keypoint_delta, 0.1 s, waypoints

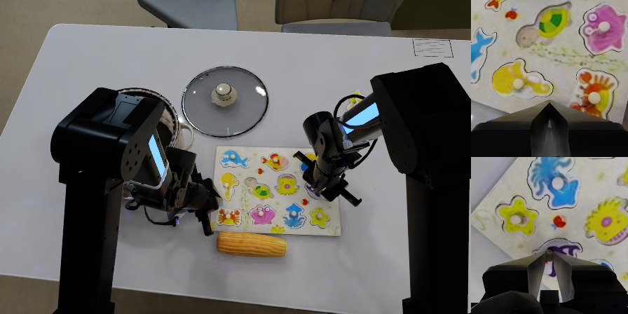R 153 829 329, 2 100 -2, -68 3 74, 11. L -85 830 315, 46 86 22, 25 11 -96, 0. Camera 850, -5 89 46, 100 6 0

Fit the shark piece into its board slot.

R499500500507500495497500505 L494506491488507494488509494
